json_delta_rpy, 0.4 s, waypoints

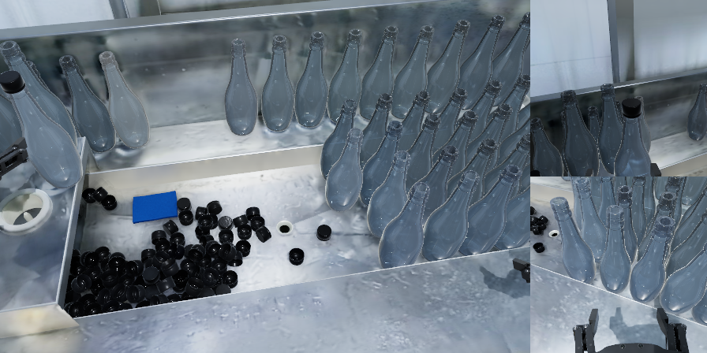R 357 -431 178, 75 30 -59, 36 -93 -1, 70. L 569 325 325, 93 -24 -27, -26 -97 -4, 70. Camera 107 26 746, 63 -11 -77, -16 -99 0

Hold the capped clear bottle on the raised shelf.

{"left": {"position": {"x": 25.4, "y": -20.2, "z": -4.9}, "rotation": {"roll": -3.2, "pitch": -6.1, "yaw": 0.0}, "grip": 0.91}}
